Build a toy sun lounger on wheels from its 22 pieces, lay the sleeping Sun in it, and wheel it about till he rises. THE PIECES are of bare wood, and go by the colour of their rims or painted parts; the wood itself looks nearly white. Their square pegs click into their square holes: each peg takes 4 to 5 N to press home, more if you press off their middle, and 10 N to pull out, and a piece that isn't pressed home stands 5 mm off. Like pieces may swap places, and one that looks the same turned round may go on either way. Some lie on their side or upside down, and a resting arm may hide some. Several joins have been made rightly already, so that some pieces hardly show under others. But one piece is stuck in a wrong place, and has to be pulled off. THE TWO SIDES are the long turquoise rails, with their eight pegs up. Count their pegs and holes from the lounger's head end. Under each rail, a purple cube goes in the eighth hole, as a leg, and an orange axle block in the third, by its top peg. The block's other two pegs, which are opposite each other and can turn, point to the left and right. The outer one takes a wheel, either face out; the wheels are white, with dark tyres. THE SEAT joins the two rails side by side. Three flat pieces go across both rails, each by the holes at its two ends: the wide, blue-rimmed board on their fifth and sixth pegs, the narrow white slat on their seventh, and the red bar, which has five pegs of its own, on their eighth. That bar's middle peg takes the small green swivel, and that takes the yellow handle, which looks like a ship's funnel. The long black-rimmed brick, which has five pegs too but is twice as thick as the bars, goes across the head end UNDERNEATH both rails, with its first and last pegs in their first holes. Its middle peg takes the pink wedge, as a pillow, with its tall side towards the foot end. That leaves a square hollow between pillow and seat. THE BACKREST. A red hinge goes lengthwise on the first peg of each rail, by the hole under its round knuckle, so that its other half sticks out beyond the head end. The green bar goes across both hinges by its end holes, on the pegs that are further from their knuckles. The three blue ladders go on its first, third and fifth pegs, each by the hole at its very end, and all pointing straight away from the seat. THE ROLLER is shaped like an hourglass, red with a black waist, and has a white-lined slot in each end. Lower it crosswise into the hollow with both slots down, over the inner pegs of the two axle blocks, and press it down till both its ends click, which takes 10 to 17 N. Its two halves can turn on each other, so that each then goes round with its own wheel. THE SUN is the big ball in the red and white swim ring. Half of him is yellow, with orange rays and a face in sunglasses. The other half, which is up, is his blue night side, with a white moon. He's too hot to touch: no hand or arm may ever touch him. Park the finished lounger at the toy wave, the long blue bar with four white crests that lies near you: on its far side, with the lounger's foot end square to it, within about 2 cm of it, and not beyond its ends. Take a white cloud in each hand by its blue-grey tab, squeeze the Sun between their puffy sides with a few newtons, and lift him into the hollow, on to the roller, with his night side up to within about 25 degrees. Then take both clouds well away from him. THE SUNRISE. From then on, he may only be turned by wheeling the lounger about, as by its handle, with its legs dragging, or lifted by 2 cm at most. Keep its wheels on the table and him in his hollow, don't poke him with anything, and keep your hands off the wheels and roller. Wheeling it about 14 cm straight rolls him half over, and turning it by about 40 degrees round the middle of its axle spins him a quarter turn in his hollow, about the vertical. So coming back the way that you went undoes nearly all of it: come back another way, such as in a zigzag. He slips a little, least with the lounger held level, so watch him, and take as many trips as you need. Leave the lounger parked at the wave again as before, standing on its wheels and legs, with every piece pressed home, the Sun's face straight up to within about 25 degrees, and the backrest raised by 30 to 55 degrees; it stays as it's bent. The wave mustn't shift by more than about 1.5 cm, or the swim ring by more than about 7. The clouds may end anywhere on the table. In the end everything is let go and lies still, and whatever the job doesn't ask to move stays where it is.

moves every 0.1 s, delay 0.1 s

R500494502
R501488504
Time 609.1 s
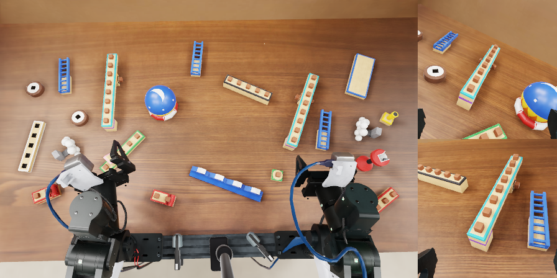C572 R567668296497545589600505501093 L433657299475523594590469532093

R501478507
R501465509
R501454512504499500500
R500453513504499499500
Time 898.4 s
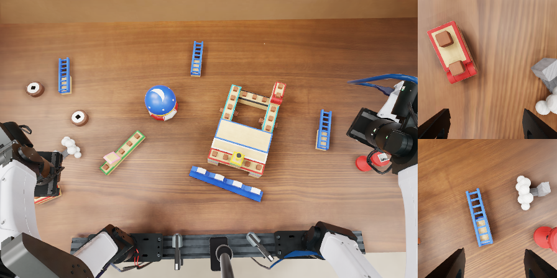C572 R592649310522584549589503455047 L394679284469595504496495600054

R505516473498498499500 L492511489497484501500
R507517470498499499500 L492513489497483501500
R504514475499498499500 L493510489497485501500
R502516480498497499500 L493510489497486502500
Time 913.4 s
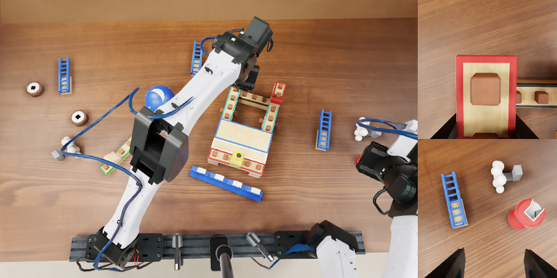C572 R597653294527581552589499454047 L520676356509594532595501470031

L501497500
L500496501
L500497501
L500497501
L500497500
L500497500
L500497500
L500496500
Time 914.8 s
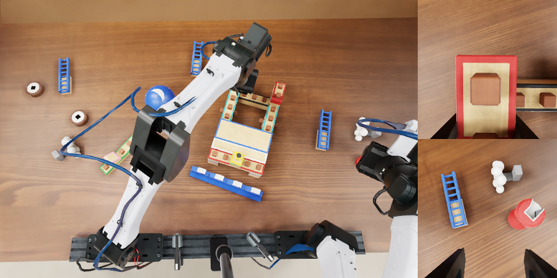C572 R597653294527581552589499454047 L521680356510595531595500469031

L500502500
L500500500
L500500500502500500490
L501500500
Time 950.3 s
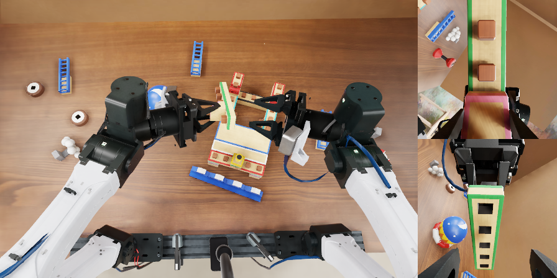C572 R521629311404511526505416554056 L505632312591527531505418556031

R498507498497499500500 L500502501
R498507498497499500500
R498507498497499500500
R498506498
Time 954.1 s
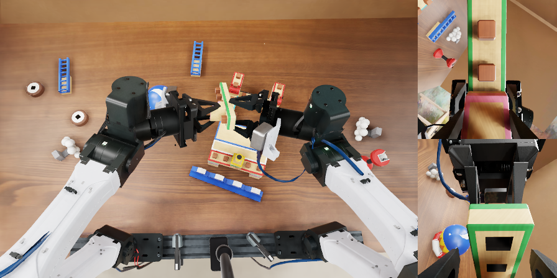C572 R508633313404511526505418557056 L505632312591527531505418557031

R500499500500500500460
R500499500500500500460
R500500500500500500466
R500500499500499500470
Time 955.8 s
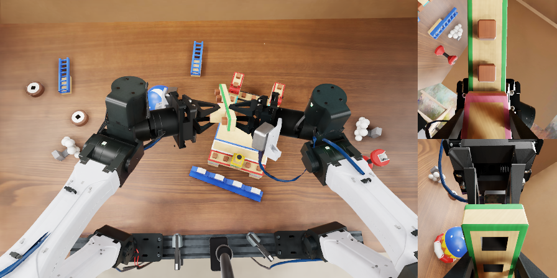C572 R509633313403511523504419558031 L505632311592527529506419558031

R513501503 L486497503502495496490
R513501503 L486497502502494500490
R513501503 L486497502500494505490
R514500504 L485496504500497506490
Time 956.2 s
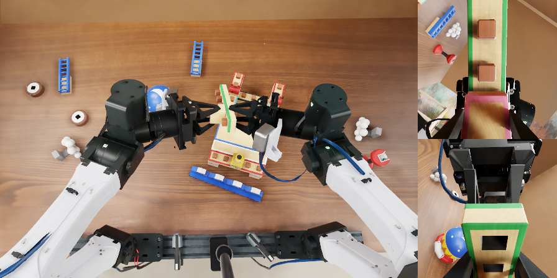C572 R509634312403512522503418558031 L505633311592526529505418557031

R515500506501504500490 L485494508502501505490
R515500508503505499490 L485494509504501500490
R515500509504506499490 L486495510505500495490
R515500509504506499490 L486497508505497497490
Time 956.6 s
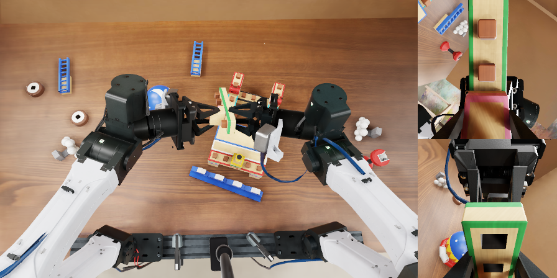C572 R508633311403511520503419559031 L505632310593528525508420559031

R515503507502505499490 L486500506502494501490
R514504507501505499490 L486500506501493502490
R514504507501505499490 L486499506501493502490
R515503507501506499490 L486499506501493502490
R515503507501506499490 L486499506502493502490
R514503507501506499490 L486498506502493502490
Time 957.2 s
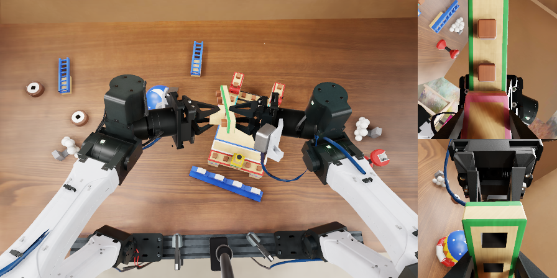C572 R509633311403511520502419558031 L505632310593526525507419558031

R514503508501506499490 L486498506502493502490
R514503508501506499490 L486498506502493502490
R514503508501506499490 L486498506502493502490
R514503508501506499490 L486498506502493502490
R514503508501506499490 L486498506502493502490
R514503508502506499490 L486498506502494502490
R514503508502506499490 L486499506502493502490
R514503508501506499490 L486498506502493502490
R515503508501506499490 L485499506502491499490
R515503508502506499490 L484499507503489495490
R515502508501506500490 L484499507502489496490
R515502508500506500490 L484499507500490499490
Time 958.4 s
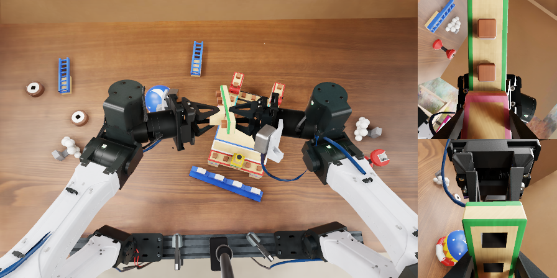C572 R509633311403511519501417556031 L505632310594522526503417556031

R515503509499507500490 L485498508499490506490
R516503510499507500490 L486497508500489512490
R516502511500508500490 L486496510502490510490
R516503513502509499490 L487496513504490507490
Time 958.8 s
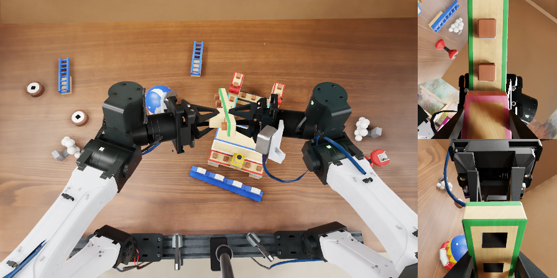C572 R508633310402511516501419559031 L505632308593526527505419559031

R515504513503509498490 L485498515505496506490
R515504513503509498490 L485498516504502507490
R515504513504509498490 L485498515505501506490
R515503513505509498490 L485497514507499505490
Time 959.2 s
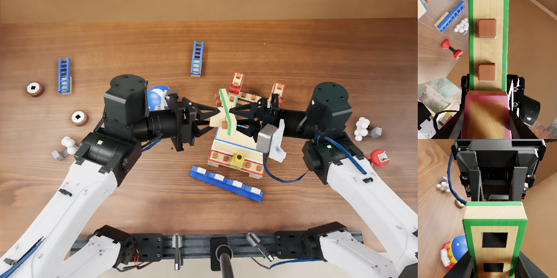C572 R509633310402511517502420561031 L505632309593530524510421561031

R515503511505507498490 L485498511507498498490
R515503511505507498490 L484499512507498493490
R515505510504507498490 L484502510505497494490
R514506508500507499490 L484503508500496497490
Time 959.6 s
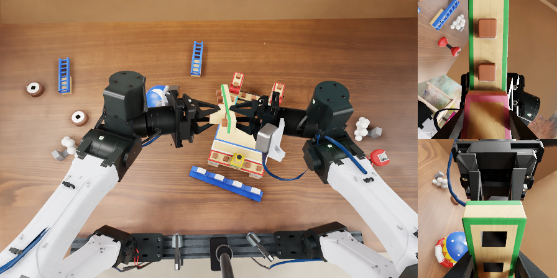C572 R509632311402511519502418557031 L505631310594525522508418556031

R514506508499507499490 L485502507499492502490
R514506508499507499490 L485502507499489504490
R514506508499507499490 L485501507500489504490
R515505509500507500490 L485500508500489504490
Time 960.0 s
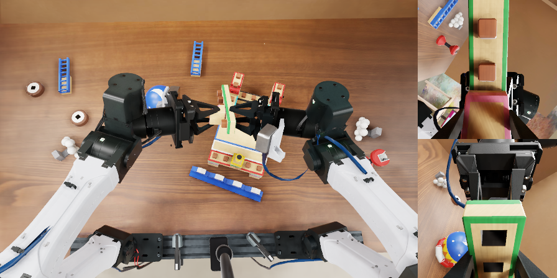C572 R509632311402511518501418557031 L505631310595524522508418557031

R515505510500508499490 L486501509501490503490
R515506510500508499490 L486501509501491503490
R515506510500508499490 L486502510501491503490
R515506510500508499490 L486502510501491503490
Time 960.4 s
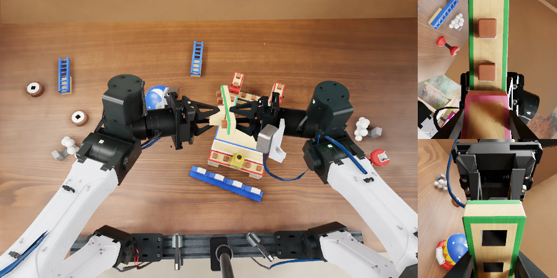C572 R509632310402511517501418557031 L505631309594524523507418557031

R515507510500508499490 L486502509501491503490
R515507510500508499490 L486502510501491503490
R515507510500508499490 L486502510501491503490
R515507510500508499490 L486502510501491503490
R515507510500508499490 L486502510501491503490
R515507511500508499490 L486502510501491503490
R515507511500508499490 L486502510501491503490
R516507511500509499490 L484502510501491503490
R518507511500509499490 L482502510501491503490
R519507511500509499490 L480502510501491503490
R520507511500508499490 L479501510501491503490
R521508511500509499490 L478501510501491503490
R522507511500509499490 L477501511501491503490
R522508512500509499490 L478500511502491503490
R522507512500509499490 L478500511502491503490
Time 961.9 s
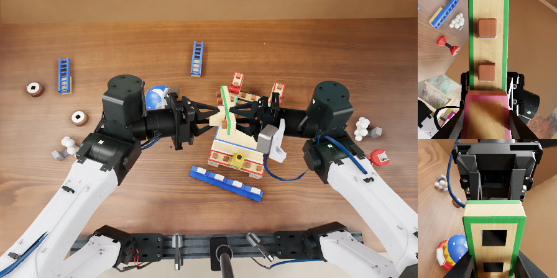C572 R509632310402510517501418557031 L505631309594525523508418557031

R522507512500509499490 L478500512502491503490
R522507512500509499490 L478500512502491503490
R522507512501509499490 L478500512502491503490
R522507512501509499490 L478500512503491503490
R522507512500509499490 L478500512503491503490
R522507512500509499490 L478500512503491503490
R522507513500509499490 L478500512503491503490
R522507513501509499490 L478500512503491503490
R522507513501509499490 L478500512503490503490
R522507513500510499490 L478500512503490503490
R522507513500510499490 L478500512502491503490
R522507513500510499490 L478500512502490503490
R522507513501509499490 L478500512503490503490
R500500500500500500490 L500500500500500500490
hold
R502500501
R502500501 L498501501
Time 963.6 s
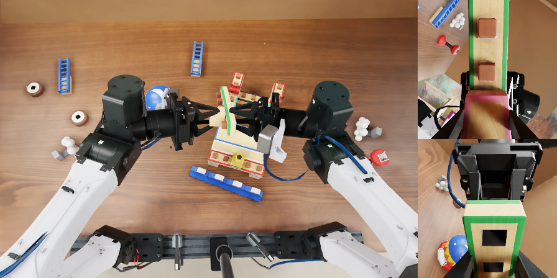C572 R509632310402511516501418558031 L505631309594525522508419558031

R506501505500503500490 L494502504500497501490
R511502508500505499490 L490501507500495501490
R513502509500506499490 L488502508500494502490
R515502510500507499490 L485502510501493502490
R517503511501508499490 L484502511501492502490
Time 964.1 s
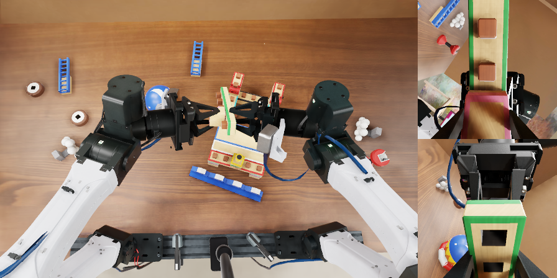C572 R509632310402511516501419558031 L505631309594525522507419558031

R519503513501509499490 L482501511502491502490
R521504514501510499490 L479502513502490503490
R523504516500512499490 L477502514502489503490
R525504517500512499490 L475502516502488503490
R527505518500514499490 L473502517502487503490
R530505519500515498490 L470502519502485504490
R529505519500514498490 L470502519502485504490
R529505519500514499490 L470502519503485504490
R529505520501514499490 L470501520503485504490
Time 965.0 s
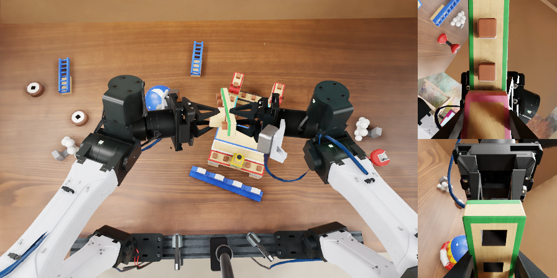C572 R509632310402511516500419559031 L505631308594525522507420559031

R529505520501514499490 L470501520503485504490
R529505519501514499490 L470501520503485504490
R529505520501514499490 L470501520504485504490
R529505520501514499490 L470501520504485504490
R529505520501514499490 L470502520503485504490
R529505520501514498490 L470502520503485504490
R529505520501514498490 L470502520503485504490
R529505520501514499490 L470502520503485504490
R529505520501514499490 L470502520503485504490
R529505520501514498490 L470502520503485504490
R529505520501514498490 L470502520503485504490
R529505520501514499490 L470502520503485504490
R500500500500500500490 L500500500500500500490
hold
R502500503 L498500501
R503500503 L498501502
R506501505500505500490 L496501503500496501490
R508501506500508500490 L494501504501493501490
R511502507500511500490 L491501505501489501490
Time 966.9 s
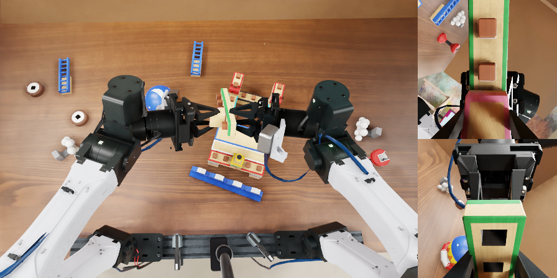C572 R509632310402511516501420560031 L505631309594524522507420560031

R514503508499514499490 L488502505501487502490
R514504506499514498490 L489503505499487503490
R514507506498514497490 L489502506499488504490
R509513503496513498490 L492499503500489502490
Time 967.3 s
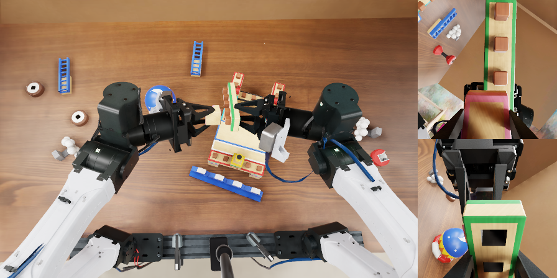C572 R511629311404511525506418557031 L502632310591527533502419559031

R506514502497511499490 L495497501501491500490
R505514502497507501490 L497498501501496498490
R505513503497502503490 L498498501500500496490
R504514501496498502490 L499498499499505496490
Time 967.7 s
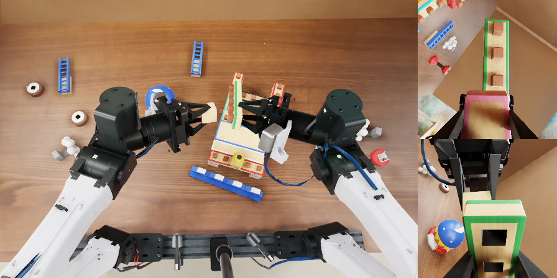C572 R513629313406510532510417555031 L500632312588526540498418558031

R503518499494494501490 L500500497498508497490
R502516497494495498490 L502500496498508500490
R500511495496496496490 L503496495500506502490
R500503496500501495490 L503489497504502503490
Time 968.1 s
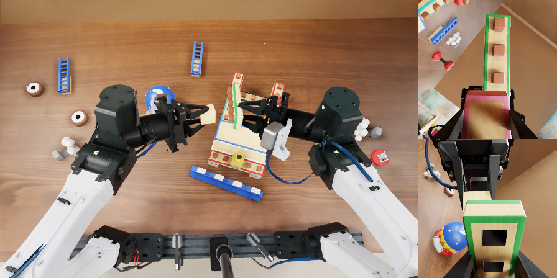C572 R513633313405512528508422561031 L500635311589528535500422563031

R500496499505504495490 L503483500507499504490
R501495500506506498490 L502484501506497502490
R501495502506506500490 L502482501507497499490
R502499503504503502490 L501482502507499497490
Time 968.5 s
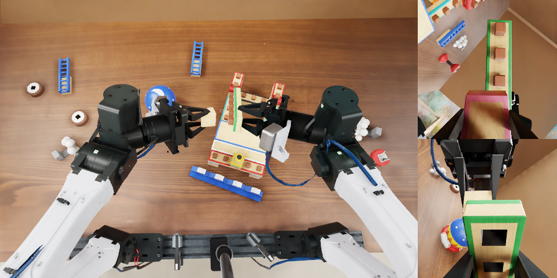C572 R513632312406515529507421561031 L500636311588532536502422563031

R503505502 L500486501505501496490
R503510500497501501490 L500491499502501497490
R502513498496500500490 L501494497501502498490
R502513498496500500490 L501495497
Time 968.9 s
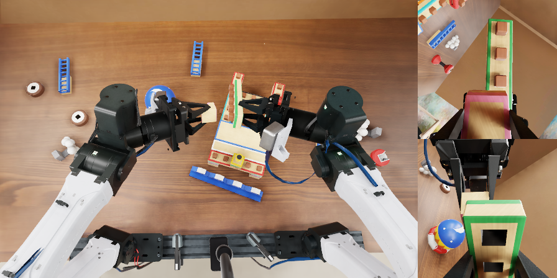C572 R513629313406511531509418556031 L500633312588528538500419559031

R502513498496500500490 L501495497
R502513498496501500490 L501495497
R502511499496501500490 L501495497
R502508499 L500496498
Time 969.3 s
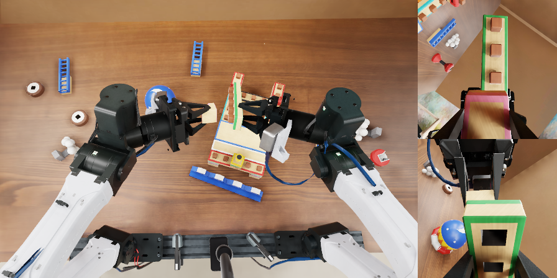C572 R513631312405512530509419558031 L500633311589528537501419559031

R501503500 L500496499
L500496499
L500497500
L499498500
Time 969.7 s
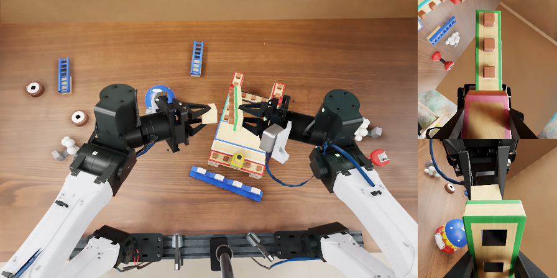C572 R514633312405512530509420560031 L500632311589527536500419559031

hold
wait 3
R511500508501504500490
R522500516501509500490
R532500521500512500490
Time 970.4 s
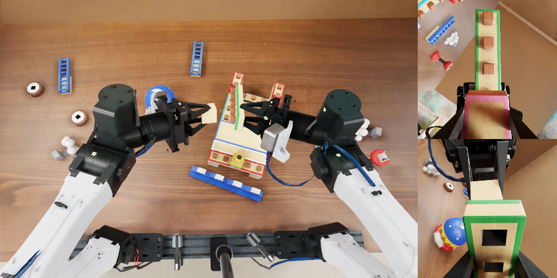C572 R517633315407512535512420559031 L500632311589527536500419559031

R536500521500513500490
R536500520500513500490
R537499518500513500490 L504500506501500503490
R538500516500513500490 L507501512502500505490
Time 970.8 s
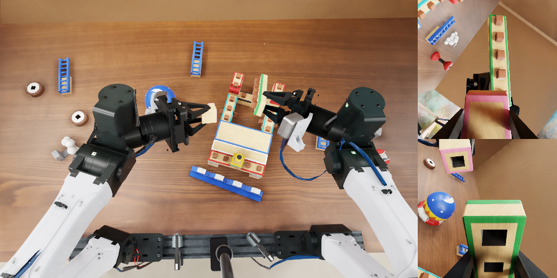C572 R528632321413512548520420556031 L500632311589527536500419559030

R538499515500513500490 L509501517504500508490
R538499513500513500490 L512503524506499512490
R539499511500513500490 L515505527508500515490
R539499510500513500490 L515506530510500516490
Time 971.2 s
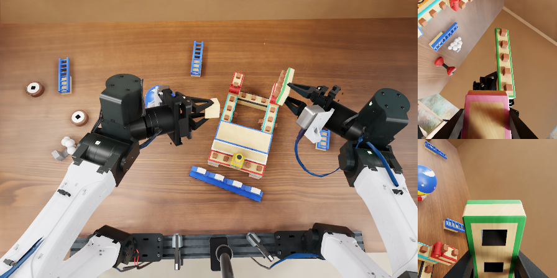C572 R542632327422512562529420552031 L502632315587533536506419559030

R540499508500513500490 L516509532511500519490
R541499506500513500490 L517512532511501521490
R532499504500510500490 L514510528511501518490
R526499502500508500490 L514513528512502519490
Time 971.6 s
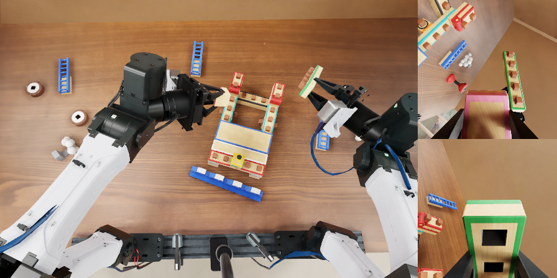C572 R557632330434512574538420546031 L507635323582544536521418554031

R524499501500508500490 L515516528511504522490
R517499500500505500490 L519520529512506524490
R508499500 L519522529513507525490
L518523527513508526490
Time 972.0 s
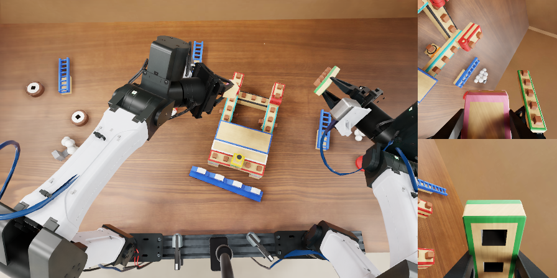C572 R564632331440512579541420543031 L512639330574557536539420546031

L517524525513508526490
L516525523513509526490
L515526521512510526490
L514527519511511526490
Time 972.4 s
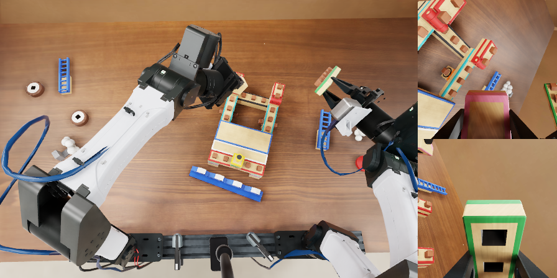C572 R564632331440512580541420543031 L518646336563570534560429535030

L514527518511512526490
L513528516511513525490
L513528514510514525490
L511529511509514525490
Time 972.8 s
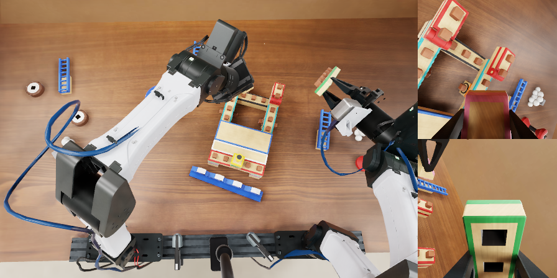C572 R564632330440512579542420543031 L523653340550580532579442522030

L511529511509515525490
L510529509509515525490
L510529508509516525490
L509529506508516525490
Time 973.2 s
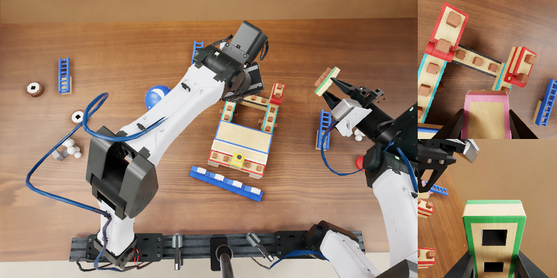C572 R564632330440512579542420543031 L527661341537588531591460507030

L508529506507517525490
L507528505507517525490
L506527505507516523490
L504521504506512518490
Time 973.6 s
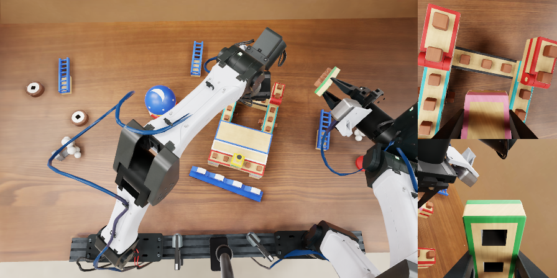C572 R564632330440512579542420543031 L530668342523593530597480490030

L502519503505510516490
L501518503504509514490
L501519502504508513490
L501518501503507511490
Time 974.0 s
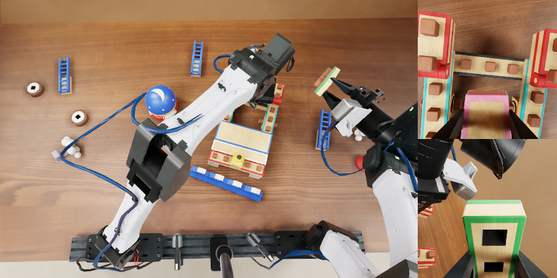C572 R564632330440512579542420543031 L531671342515594531598491480030

L501517500502506510490
L501517500502505509490
L501518500502504509490
L501519500501504508490
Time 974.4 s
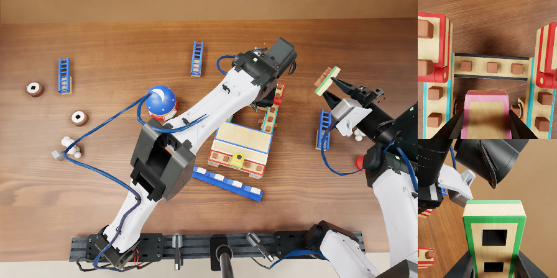C572 R564632330440512579541420543031 L531673342512594532597496476030

L501518500501503507490
L501515500501502506490
L501512500501502506490
L501512500501502506490
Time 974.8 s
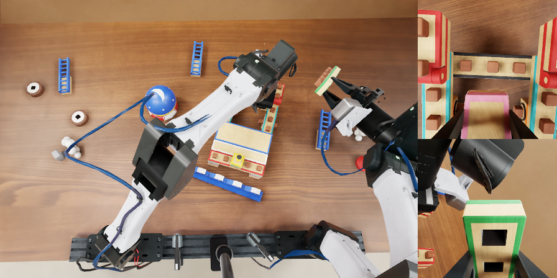C572 R564632330440512579541420543031 L531675342511594531597497475030

L501512500502502506490
L501512500501502506490
L500510500501501505490
L500505501
hold
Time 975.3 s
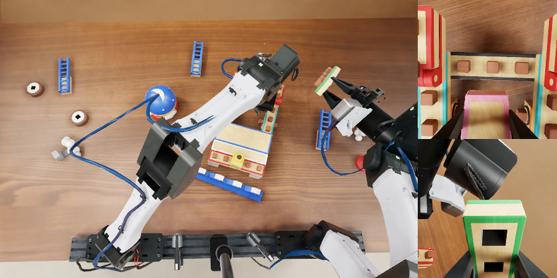C572 R564632330440512579541420543031 L531678342506595532596502473030

L499498501
hold
hold
hold
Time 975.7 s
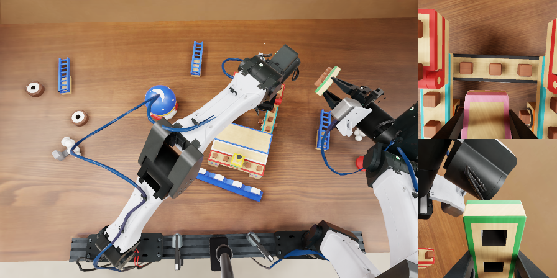C572 R564632330440512579541420543031 L531678342506594533596503474030

L504503506499501499490
L506505513
L507506514
L505510511
L504510509499501498490
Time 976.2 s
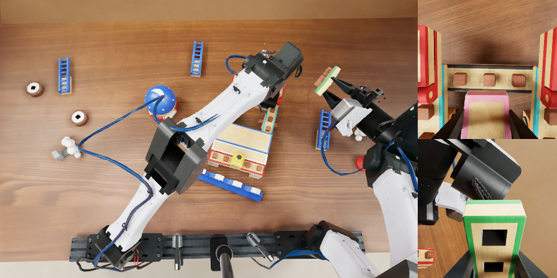C572 R564632330440512579541420543031 L534679345506594533596503472030

L502509509
L502509510
L502508511499501497490
L501509508498500498490
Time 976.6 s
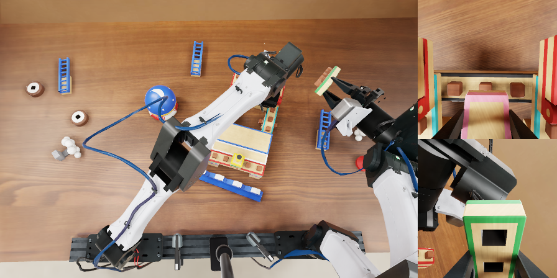C572 R564632330440512579541420543031 L535681347506594533596504471030

L500510506498500498490
L500508504498500498490
L499507503498500498490
L499506503498500497490
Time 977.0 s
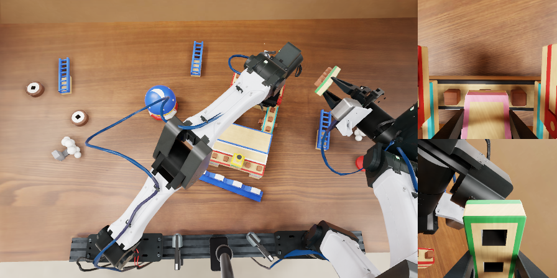C572 R564632330440512579541420543031 L535683348506594533595504470030

L499505503498500498490
L497506501498499498490
L496506501497499499490
L496506500
